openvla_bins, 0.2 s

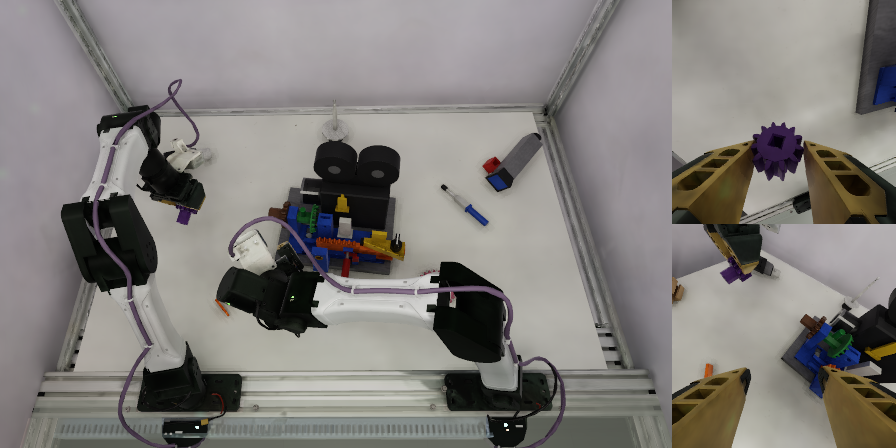R -137 71 892, -26 -39 88, 85 -53 2, 65. L -330 -46 1007, 20 49 85, 92 19 -33, 46. Camera 966, -2 -49 -87

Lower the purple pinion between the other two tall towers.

119 123 129 115 115 149 177 145 132 119 122 140 104 0
